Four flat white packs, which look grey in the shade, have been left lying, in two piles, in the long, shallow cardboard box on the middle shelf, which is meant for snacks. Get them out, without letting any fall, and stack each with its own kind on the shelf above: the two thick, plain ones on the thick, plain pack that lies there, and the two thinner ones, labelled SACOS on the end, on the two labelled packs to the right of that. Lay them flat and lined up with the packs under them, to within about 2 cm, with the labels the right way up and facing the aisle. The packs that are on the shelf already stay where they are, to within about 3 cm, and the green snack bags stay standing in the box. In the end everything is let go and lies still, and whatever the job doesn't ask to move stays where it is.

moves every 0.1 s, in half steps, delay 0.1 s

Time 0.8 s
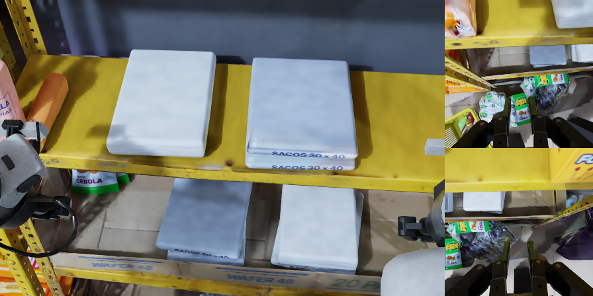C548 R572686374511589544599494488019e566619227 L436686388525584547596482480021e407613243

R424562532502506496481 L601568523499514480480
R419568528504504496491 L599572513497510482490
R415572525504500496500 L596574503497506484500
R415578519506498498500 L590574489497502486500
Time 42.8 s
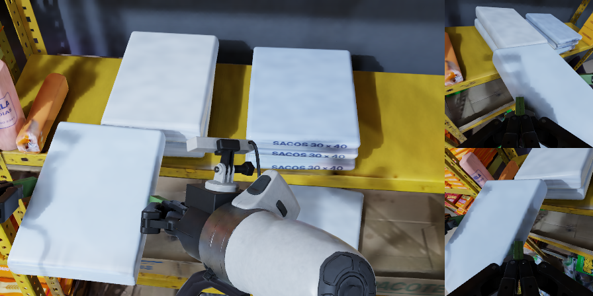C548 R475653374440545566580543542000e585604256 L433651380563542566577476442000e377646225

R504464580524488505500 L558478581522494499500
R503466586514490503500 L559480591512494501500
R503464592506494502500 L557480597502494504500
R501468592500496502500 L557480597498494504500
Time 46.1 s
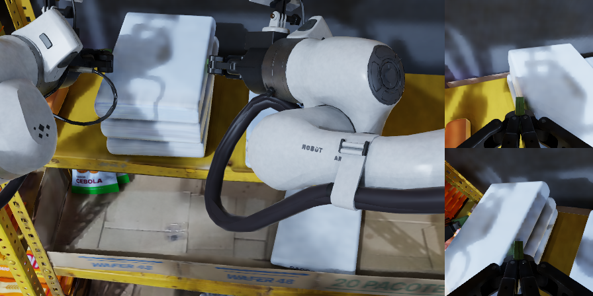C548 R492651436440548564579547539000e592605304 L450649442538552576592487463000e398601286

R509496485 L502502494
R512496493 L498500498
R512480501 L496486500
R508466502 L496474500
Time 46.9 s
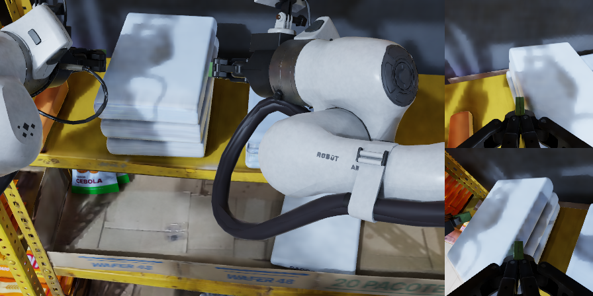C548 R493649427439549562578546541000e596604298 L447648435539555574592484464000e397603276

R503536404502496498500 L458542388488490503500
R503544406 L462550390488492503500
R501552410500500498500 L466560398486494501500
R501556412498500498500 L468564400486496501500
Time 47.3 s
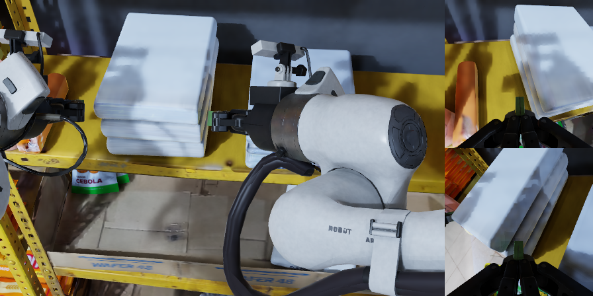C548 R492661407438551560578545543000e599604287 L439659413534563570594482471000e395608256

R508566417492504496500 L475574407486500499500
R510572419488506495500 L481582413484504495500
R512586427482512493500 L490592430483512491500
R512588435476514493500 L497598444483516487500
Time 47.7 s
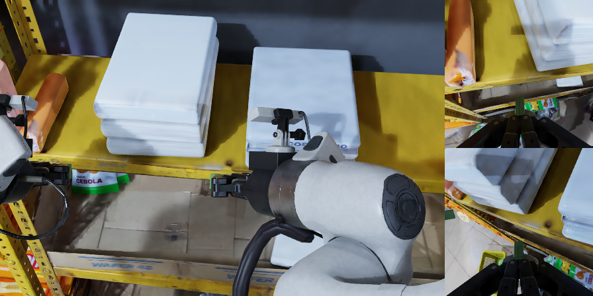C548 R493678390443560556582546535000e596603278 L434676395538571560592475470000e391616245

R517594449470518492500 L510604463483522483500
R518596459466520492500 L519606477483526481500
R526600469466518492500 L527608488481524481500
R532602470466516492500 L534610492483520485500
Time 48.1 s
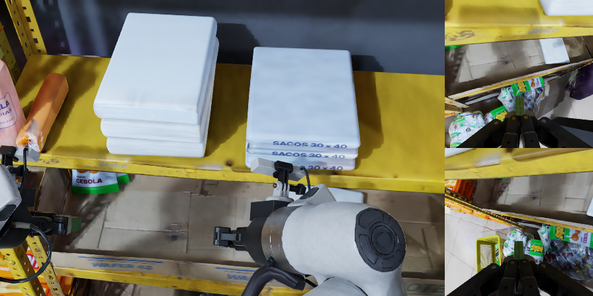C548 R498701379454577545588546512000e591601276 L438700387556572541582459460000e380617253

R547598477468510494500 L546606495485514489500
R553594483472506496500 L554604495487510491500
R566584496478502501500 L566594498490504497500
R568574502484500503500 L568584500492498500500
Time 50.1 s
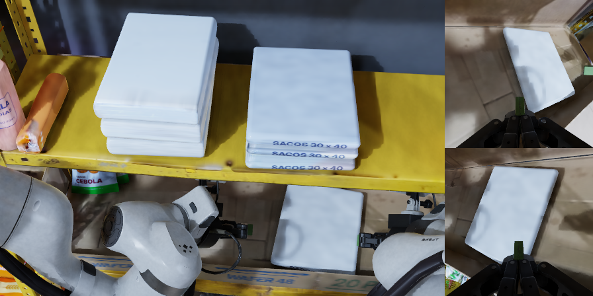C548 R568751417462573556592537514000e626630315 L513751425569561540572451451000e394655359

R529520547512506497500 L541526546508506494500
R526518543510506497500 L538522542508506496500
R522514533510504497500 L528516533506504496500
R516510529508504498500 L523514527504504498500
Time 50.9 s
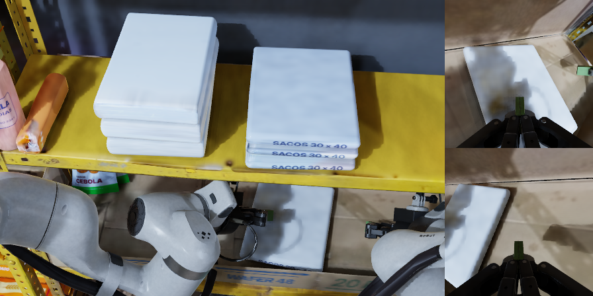C548 R574756427466569564593533514000e630641323 L522757436574555539567451444000e400668364

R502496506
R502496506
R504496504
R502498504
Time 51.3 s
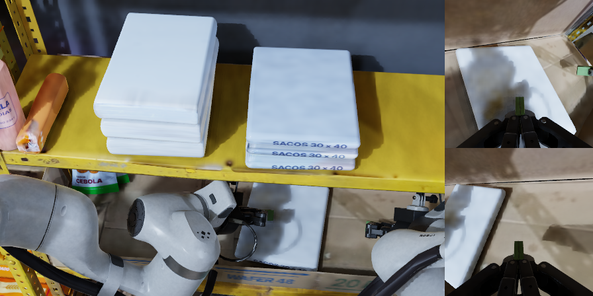C548 R574756427466569564593533514000e630641323 L522756436574555539566451444000e400669364

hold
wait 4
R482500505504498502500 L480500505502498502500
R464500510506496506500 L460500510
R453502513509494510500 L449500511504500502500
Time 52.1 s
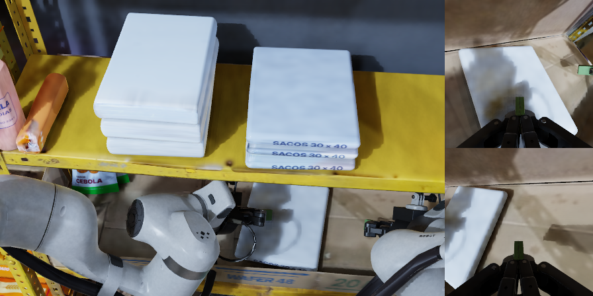C548 R570756428464567565592535516000e631644323 L519757437573555541568452444000e397669363

R455502514507492510500 L450498509
R457500514506490508500 L456496508502498500500
R457500514506490508500 L458496508504498500500
R455502514507490510500 L457498510
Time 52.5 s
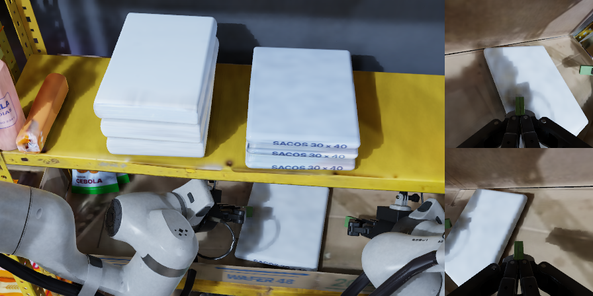C548 R561755431456561566589540523000e634653325 L509756439572555543569454443000e390669361

R455504514507490510500 L454500508502500502500
R474512509502494504500 L474506505
R494518502 L494514498
R500528500 L506526498
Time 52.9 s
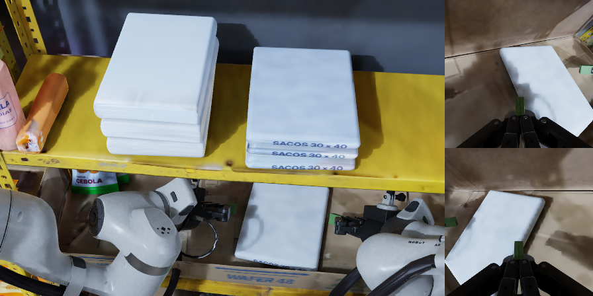C548 R555757432450557566586543528000e636661327 L503757440572555543569455443000e386670359

R500534500 L502534504
R500534502 L500532504
R500528502 L500526504
R488514505 L512512499
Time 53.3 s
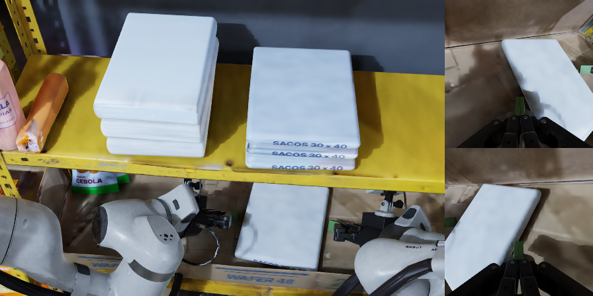C548 R555763432450557565586543528000e636665329 L503764440572555543569455443000e387674360

R476506505e491512517 L522504499
R474502505e489508519 L526500499
R480502505 L520500501
R484502501 L516502499
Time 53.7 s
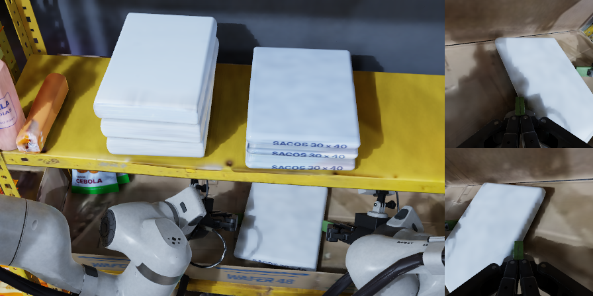C548 R552764433451557566586542528000e635667331 L506764440571555544569456443000e389675361

R478502499 L520502495
R474502499 L522502495
R472502500 L526502495
R464488498500494502500 L516486491500500498500
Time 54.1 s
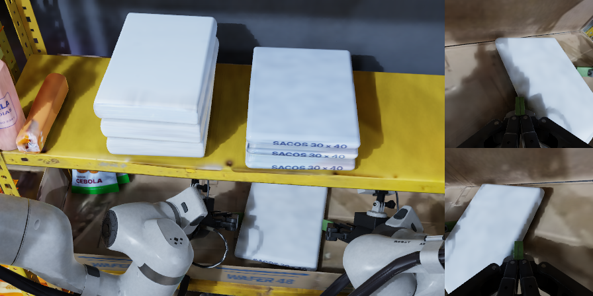C548 R552764434452557567587541527000e634666331 L506764440570555545570456444000e389675361

R454472495500490504500 L507470488
R446454493500488504500 L497450482500498498500
R443448489498486504500 L495438478500498496500
R443448487498486504500 L495438478
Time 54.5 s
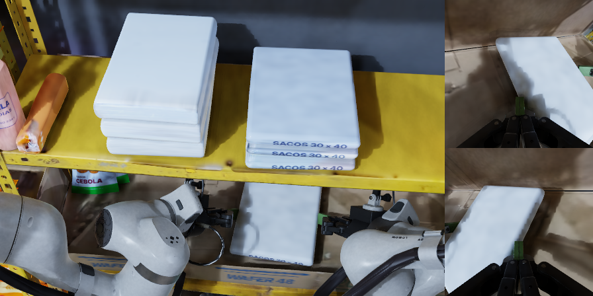C548 R548756435449556566586542531000e633662331 L502757440568555548573457446000e386670359

R445450487498486504500 L497442478502500496500
R443450487500486504500 L495442480500498496500
R443450487500486504500 L497440480500498498500
R455470488498490504500 L509464483
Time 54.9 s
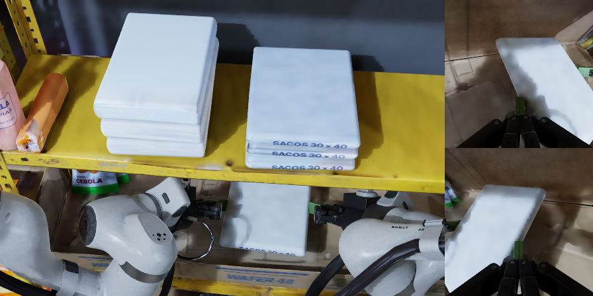C548 R542746435445554564583542536000e632656330 L495747438566554552575458448000e382663356

R469492488496494502500 L521482489
R475502487496494502500 L528496492
R471500488498494502500 L526494495
R471498490498494502500 L524492497
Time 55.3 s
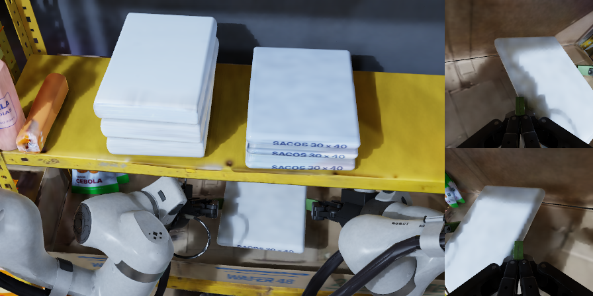C548 R541745434444554563583543536000e632654330 L495746437566555551575458449000e381660355

R471498490 L526492495
R471498490 L526492495
R471498490 L526492495
R471498490 L526492495
R471498490 L526492495
R471498490 L526492495
R471498490 L526492495
R471498490 L526492495
R467496480496496502500 L519490485
R462494468494496502500 L515488475496504496500
R447488441490496501500 L501480446490504497500
R438484423486498501500 L492474426486506497500
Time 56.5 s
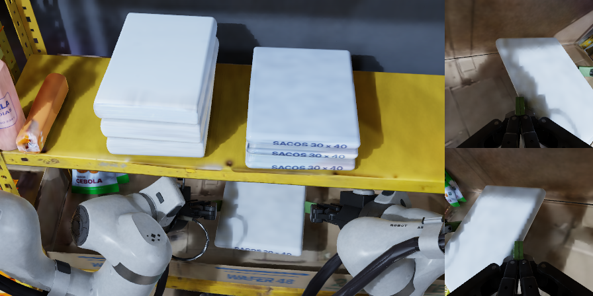C548 R539744430445556562583544534000e630650329 L493746433566556550575456450000e379656351

R424478400480498501500 L481468401480508499500
R418476388476500501500 L474468393476508499500
R413474383472498502500 L470464387474506501500
R414472385472498502500 L470462387474504501500
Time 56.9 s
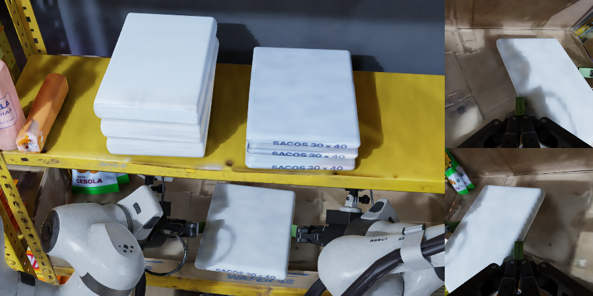C548 R529740410447565554584549524000e621635326 L482741414566564540575451456000e373641338

R412472389470498502500 L468464386472504502500
R410470389470498502500 L468464386470504502500
R416466398472496500500 L474458399472502504500
R425462412474496499500 L483456413474502503500
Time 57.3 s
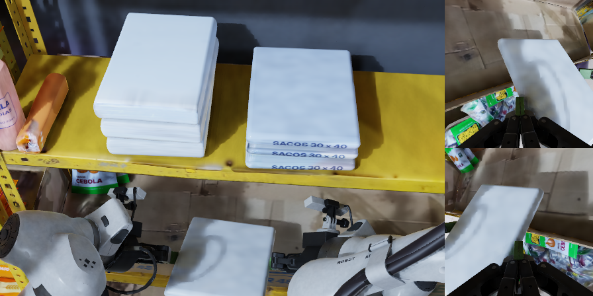C548 R516736389448575542585551513000e608618318 L470736394562573528578447467000e374621316

R440458431476496501500 L498454428476502503500
R445456443478496501500 L503454440478502503500
R453452454482496503500 L513452451482500505500
R456452460484496501500 L516452457484500505500
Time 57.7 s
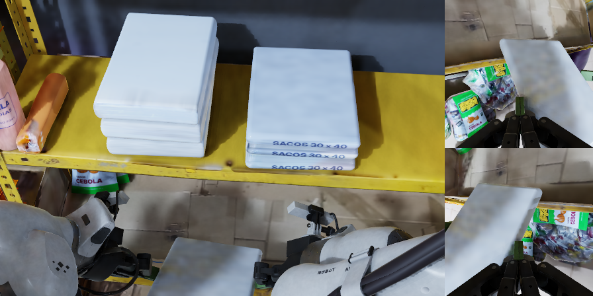C548 R511729379450581531586551505000e598606302 L464728384558579520581447476000e383608294

R462444464486496501500 L522446461486500507500
R464440466488496499500 L526442461486502507500
R472424463492498496500 L534426458490502509500
R474410459494498496500 L536414454494500508500
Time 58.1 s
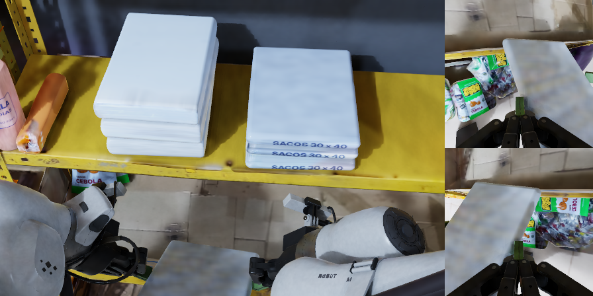C548 R510719375452584526587550501000e595603281 L463718379552584516585452480000e387606276

R483388451502498494500 L545394451503500510500
R489380449507500490500 L551386449509500510500
R497378450513504487500e509552343 L560382453515498509500
R497382452517506487500e502562358 L562384455518500507500e497540416
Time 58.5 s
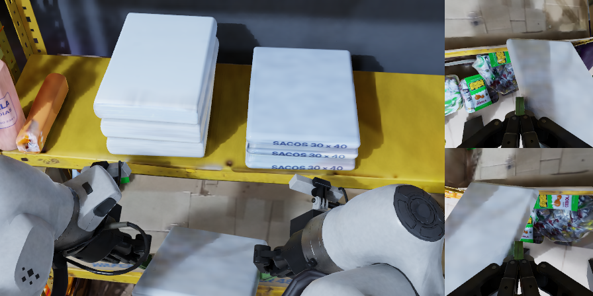C548 R514696367459586531591542502000e598610252 L467695372544587523589461477000e387613255

R500384458525508489500 L564388462526502505500e498540428
R498384458531510488500 L564392466530504502500
R494396460536512490500 L563404473534506498500
R492408466536512490500 L563414479536510494500
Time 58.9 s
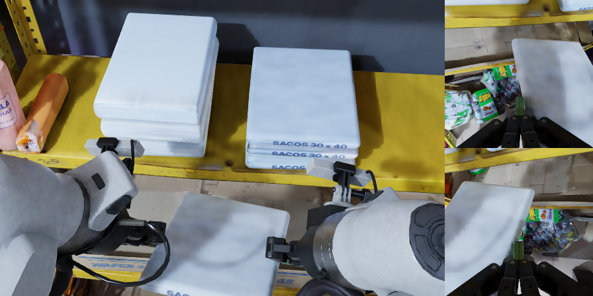C548 R520673361474580554595530501000e596626226 L473672368540581543590473467000e386621240

R497420490536510490500 L568424500536508494500
R505420510535508488500 L573426514536506494500
R515434551528504490500 L581440546528498496500
R518446581520500493500 L582452570520490499500
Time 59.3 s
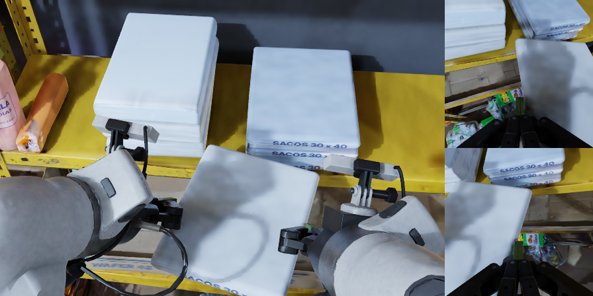C548 R528657364489567574598519498000e590635216 L481657374542566562590481460000e391621239

R520466605510494495500 L581470586510486503500
R518472609504492496500 L577472586506486504500
R512482606500490498500 L570480580502486502500
R512486608498490498500 L573484582502484502500
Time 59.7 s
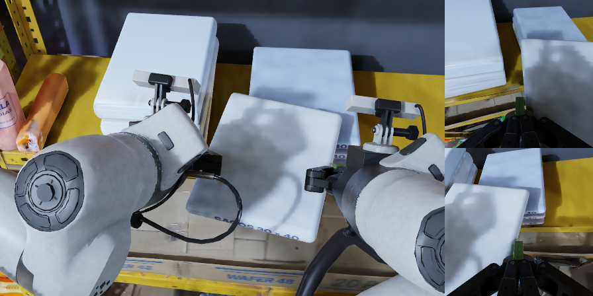C548 R539652386492564576599513500000e580621227 L490652394531564570595487470000e410608250

R510492604498490498500 L570490578500484504500
R505492598498490498500 L568490574498486502500
R499494586498490498500 L564490567498488502500
R496496580498490500500 L562492563498488502500
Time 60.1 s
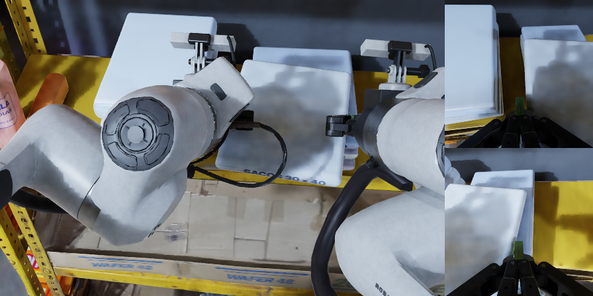C548 R547651407492566575600509503000e578608245 L498651411519566573598491482000e426602264

R494500572498492500500 L559496557500490500500
R490500569498492500500 L557496551500492498500
R485502559498492500500 L551498545500492498500
R483504553498492502500 L550500539498494500500
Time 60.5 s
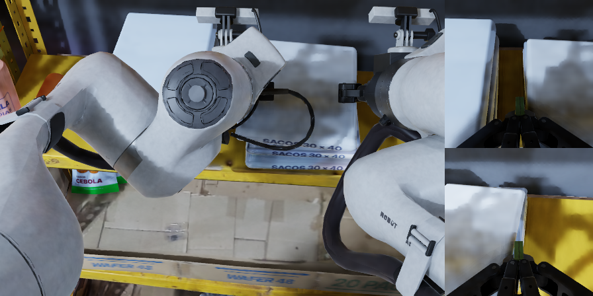C548 R553650421492567574600506505000e578602259 L503651423511566574599494491000e433600277

R480508541498494502500 L548502531500496498500
R476510535498494502500 L544508528500496496500
R467518520500494502500 L537514512
R464524508500494504500 L534518500
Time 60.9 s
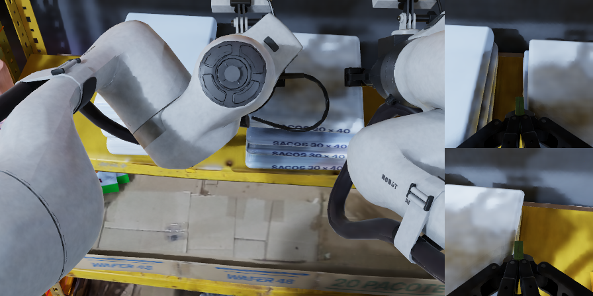C548 R556652429492568573600505507000e578600267 L506654429506567574600496496000e434600286

R462520496500496504500 L532512492500504496500
R462512496498496504500 L532508494502504496500
R462506498498496504500 L532500494500504494500
R462506498498496504500 L532500494500504494500
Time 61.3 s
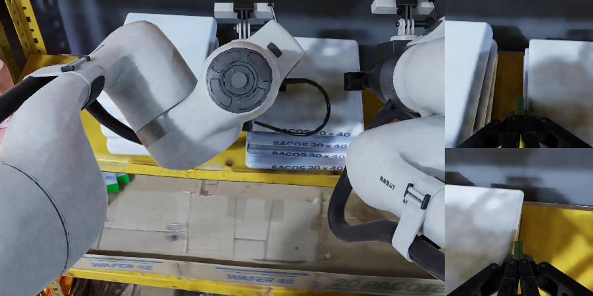C548 R556655429491567573600505507000e578600269 L506655429505567574600496496000e434600287

R462504498500496504500 L532500494500506494500
R460504498500496504500 L532500494500506494500
R460504496500496504500 L532500494500506494500
R462506496498496504500 L532498494500504494500
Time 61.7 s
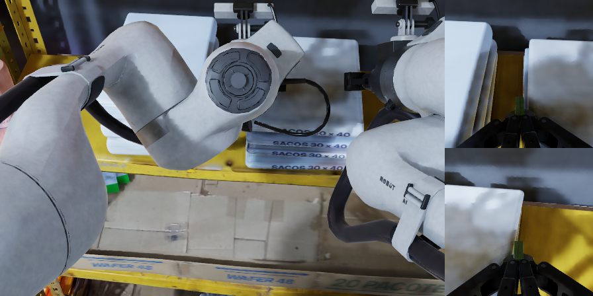C548 R556655429491567574600506507000e578600269 L506656429505567574600496496000e434600287

R462504496498496504500 L532498492500504494500
R462504496498496504500 L532498492500504494500
R462504496 L532500492500504494500
R462504496 L532500492500504494500
R462504496 L532500492500504494500
R462504496 L532500492500504494500
R462504496 L532498492500504494500
R480504497 L518498493500506494500
R498504496 L506498492500506494500
R498504496 L500500492
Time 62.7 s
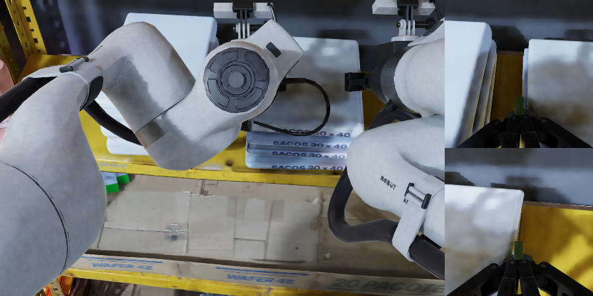C548 R556655429490567573600506507000e578600269 L507655429509567574600494494000e434600287

R500502496 L492500496
R502494500 L492490500
R502482500 L492480500
R496480472500502500500 L489476479498502498500
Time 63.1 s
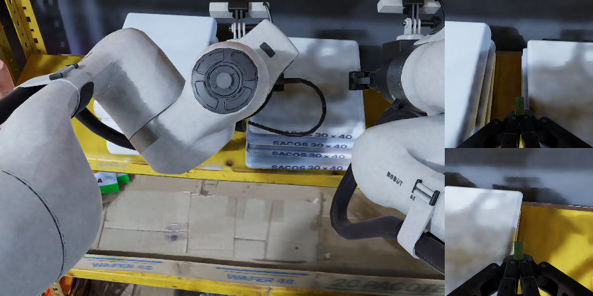C548 R557652429489567574599507508000e579601265 L506653428510566574600493493000e433600283

R495486442502506500500 L482482455496508498500
R493502410504510498500 L474496431496514496500
R492510398504512498500 L472506423496516494500
R490520398504512500500 L472518421496516492500
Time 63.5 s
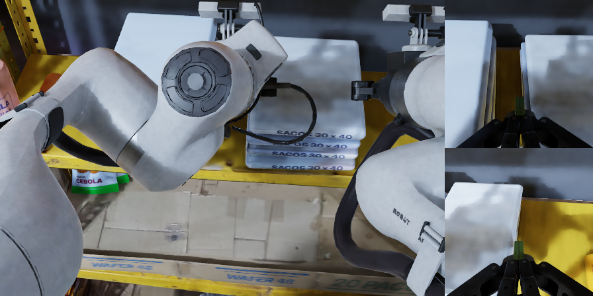C548 R556650413494565576600506503000e578605251 L502651416517568571598491484000e429601272

R493522400504512500500 L474518425496516494500
R493524408502512500500 L478520431496514494500
R493522416502512498500 L481520437496512494500
R494520428502508498500 L483518445496510496500
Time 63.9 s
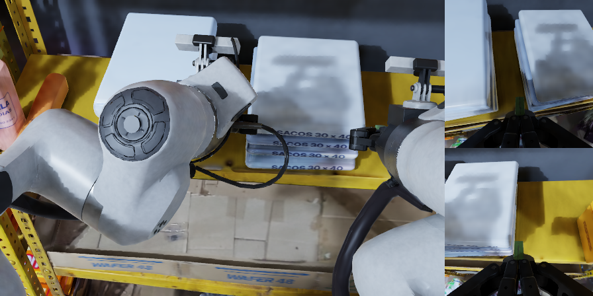C548 R554653394501562578600505495000e575617231 L498654402527569567596487474000e420603260

R496518434502508500500 L483516449496510496500
R499514444 L486510457496508498500
R497512450500504500500 L488510461498506498500
R500510466498500502540 L490506470498500500540
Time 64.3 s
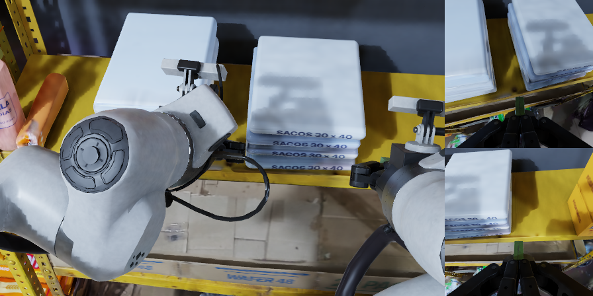C548 R554655383505561579599505491000e575628219 L495656393532569565594486469000e413605253

R503506478498498502540 L493504476500496500540
R504502494496496502540 L495500490500494500540
R502502502496496500540 L498500498500496500540
R500502502496498500540 L498502502498498502540
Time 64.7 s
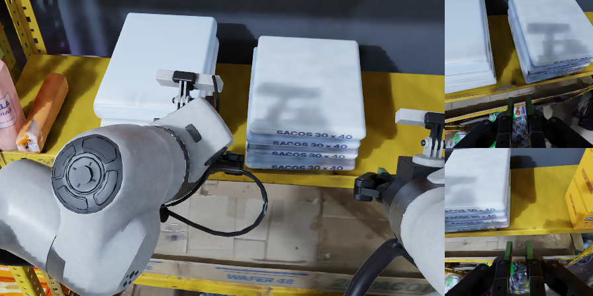C548 R555655380504561579600505492031e577632215 L494655390531569566594485471031e412607250

R498504502498500502540 L498502502498498502540
R498504500498500502540 L498502502498498500540
R498504500498500502540 L498504502500498500540
R498504500498498500532 L500504502500500500533
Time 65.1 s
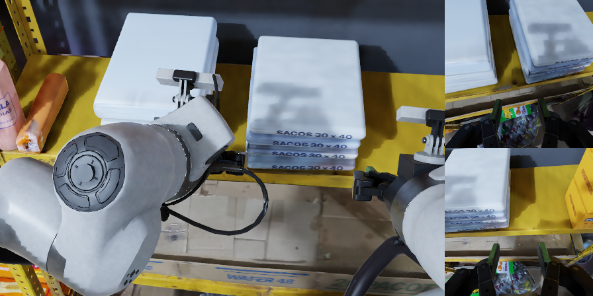C548 R556655380503562579600505492068e577632216 L494655390530569566595486471067e412607249

R496504500498498500523 L500502502500500500524
R498502500500500502513 L500500502500500500515
L500500500500500500505
hold
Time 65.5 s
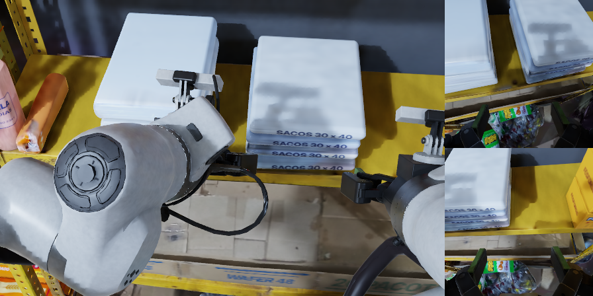C548 R555656380503562578600506492091e577631216 L494656390530569566595486471091e412607250

hold
hold
hold
hold
